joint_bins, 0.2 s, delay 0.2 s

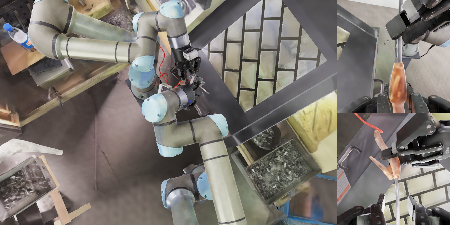R joints 161 -115 120 -115 -128 118, 150 64 706, 67 6 -74, 57 59 57, 40. L joints 51 -148 143 -111 -128 -141, 146 122 632, -12 -70 -71, -99 1 16, 28. Camera -91 -95 1730, 9 14 -99, 85 -53 0

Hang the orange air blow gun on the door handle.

128 128 128 128 128 128 0 128 128 128 128 128 128 0
